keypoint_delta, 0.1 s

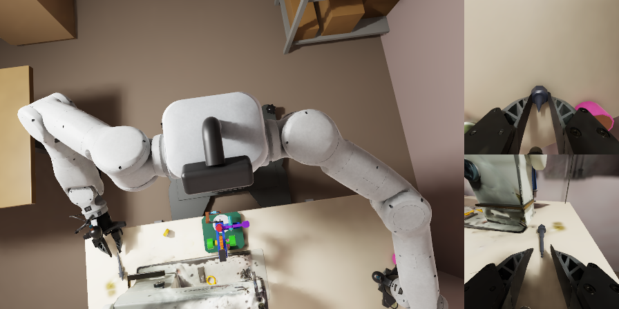R -433 1030 -204, 28 39 -88, -95 -2 -31, 37. L 544 1034 -294, 12 99 -7, 45 1 89, 28. Camera 1047, 0 99 16, 100 0 0

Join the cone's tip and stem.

R500501497496500499505500502 L500498500487500475512501525
